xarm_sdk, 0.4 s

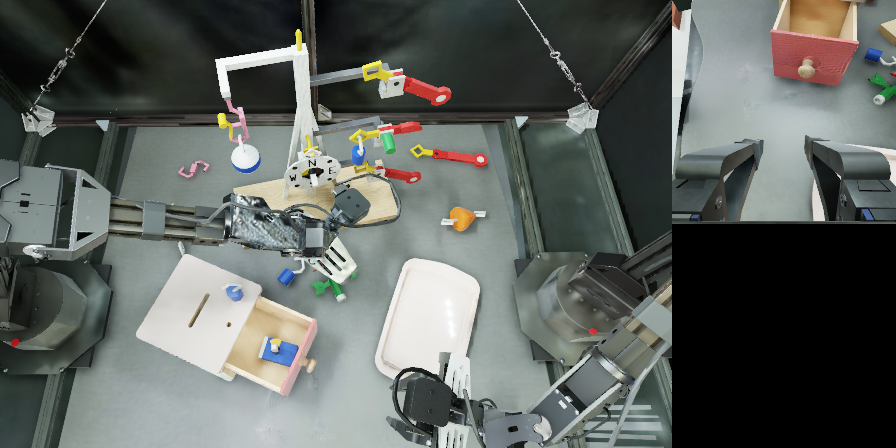R -162 -125 110, 16 69 -70, 98 -22 0, 35. L 103 -30 26, 23 -25 -94, 74 67 0, 19. Camera -196 -27 821, 42 -2 -91, -2 -100 1
right.set_servo_cartesian([-162.0, -124.6, 109.6, 179.8, -45.4, 77.6])
right.set_gripper_position(469)
left.set_servo_cartesian([103.4, -30.0, 25.8, 179.9, 20.1, 132.4])
left.set_gripper_position(252)

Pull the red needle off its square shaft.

right.set_servo_cartesian([-161.9, -124.6, 109.7, 179.6, -45.4, 77.7])
right.set_gripper_position(474)
left.set_servo_cartesian([104.9, -30.3, 20.2, 180.0, 19.9, 132.4])
left.set_gripper_position(68)
